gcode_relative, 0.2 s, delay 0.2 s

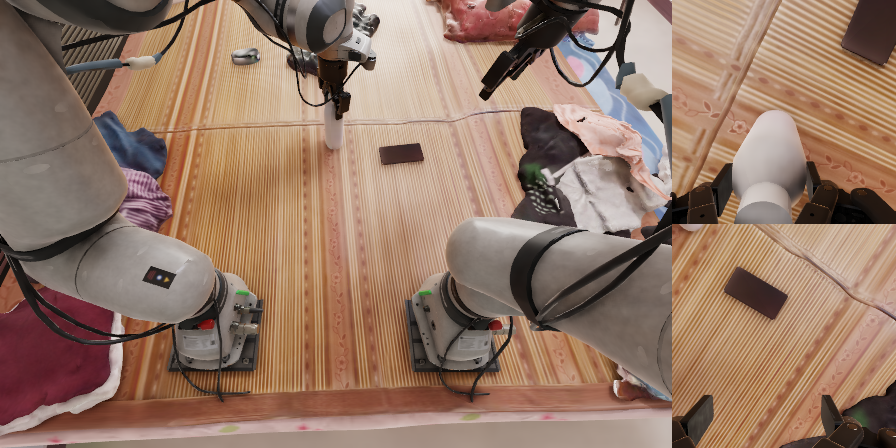R 399 -349 329, 11 2 -99, 60 -80 5, 89. L 538 4 147, 0 1 -100, -87 -50 0, 64. Camera -96 -6 712, 41 0 -91, 0 -100 0

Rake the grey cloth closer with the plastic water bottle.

T2 G91 G1 X18.0 Y17.2 Z28.5 A0.6 B-2.3 C-1.3 S24.4
